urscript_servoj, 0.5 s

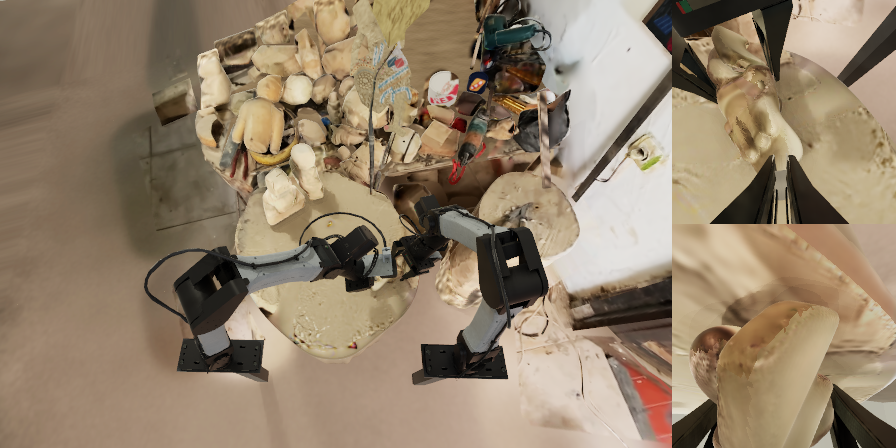R joints 15 104 57 -48 -31 77, 244 -156 30, -21 47 -86, -90 -44 -2, 64. L joints -58 102 65 -21 13 24, 195 -75 87, 8 -55 -83, -100 -8 -4, 9. Camera -123 21 995, 46 0 -89, 2 -100 1
servoj([0.2662, 1.8134, 0.9976, -0.8398, -0.5335, 1.3509]) # right
rq_move(90) # right
servoj([-1.0174, 1.7808, 1.1290, -0.3663, 0.2281, 0.4247]) # left
rq_move(231) # left

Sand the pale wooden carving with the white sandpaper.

servoj([0.2661, 1.8188, 0.9925, -0.8299, -0.5354, 1.3510]) # right
rq_move(115) # right
servoj([-1.0010, 1.7984, 1.1379, -0.2784, 0.2574, 0.3986]) # left
rq_move(255) # left
